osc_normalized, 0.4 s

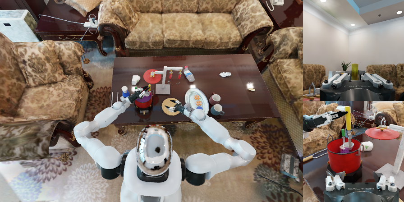R 545 -103 230, 56 68 -47, 77 -64 0, 69. L 629 65 336, 56 -78 27, -81 -59 0, 17. Camera -91 8 1405, 48 2 -87, 6 -100 1

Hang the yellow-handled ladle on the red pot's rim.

[0.000, 0.000, 0.000, 0.000, 0.000, 0.000, -0.39, -0.001, -0.015, -0.178, 0.002, 0.005, 0.000, 1.00]
